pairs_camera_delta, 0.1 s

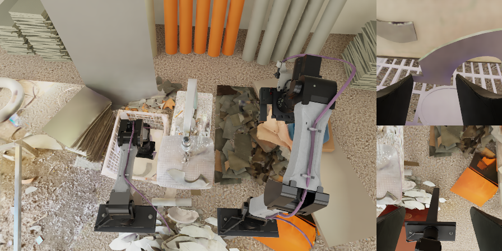R 281 -22 736, -2 8 100, 100 4 2, 87. L -224 178 1383, -9 49 87, 9 -86 50, 56. Camera 1436, 1 -50 -86

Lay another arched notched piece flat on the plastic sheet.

R: position x=+0 y=+0 z=+0 rotation rx=+0.1 ry=+0.0 rz=+0.0 | L: position x=+1 y=-1 z=+28 rotation rx=+2.5 ry=-1.1 rz=-0.6 grip=-41
